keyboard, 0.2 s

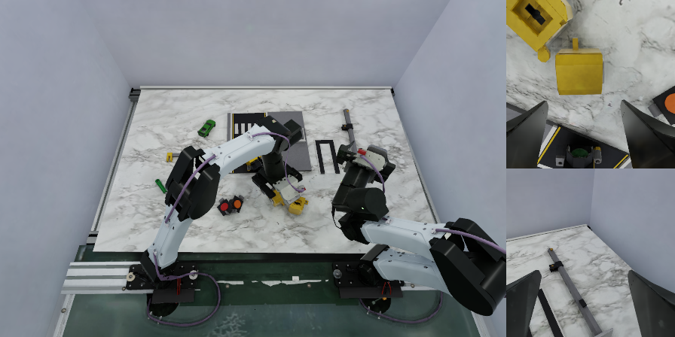R 323 606 403, 50 -21 84, 85 -10 -52, 85. L 69 767 366, 22 91 -34, -84 0 -54, 71. Camera 840, 0 87 49, 100 0 0

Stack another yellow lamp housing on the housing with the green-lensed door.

-
